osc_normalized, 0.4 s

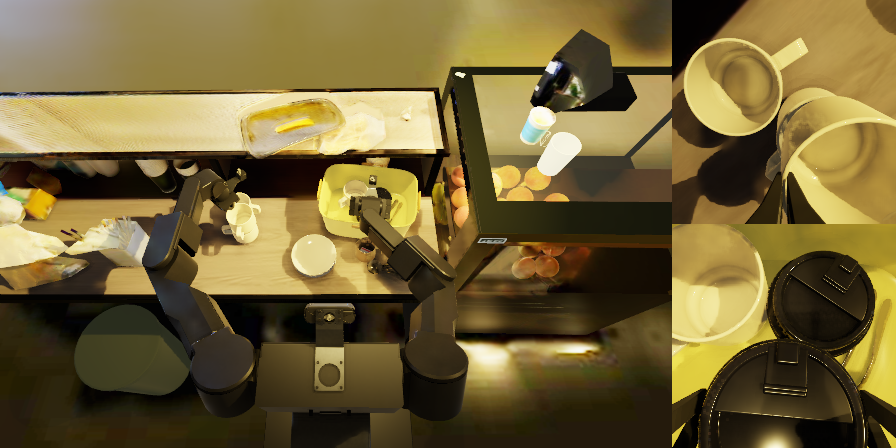R 620 -117 96, 50 -5 -87, -12 -99 0, 93. L 591 360 151, 10 -11 -99, -66 -75 1, 3. Camera -122 -27 1280, 50 2 -87, 1 -100 -2

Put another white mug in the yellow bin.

[0.001, -0.013, -0.099, -0.008, 0.003, -0.010, -0.66, 0.003, -0.002, 0.005, -0.002, -0.006, -0.003, 1.00]
